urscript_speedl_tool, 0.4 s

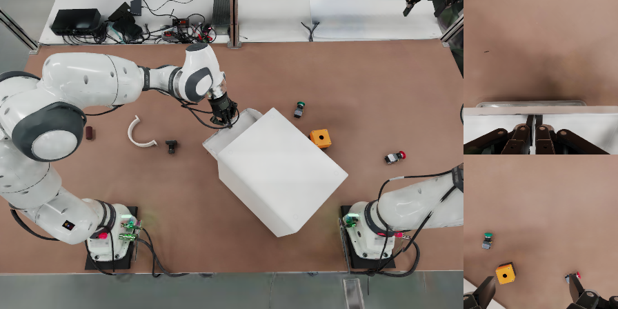R 583 526 663, 2 100 -5, 99 -3 -10, 85. L -19 859 461, 25 93 -26, 72 0 69, 2. Camera 1029, -1 93 36, 100 1 0

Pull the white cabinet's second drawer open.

speedl(in_tool([0.000, 0.000, 0.000, 0.00, 0.00, 0.00]), a=5) # right
rq_move(1) # right
speedl(in_tool([0.020, -0.001, -0.005, 0.01, 0.08, -0.01]), a=5) # left
rq_move(251) # left
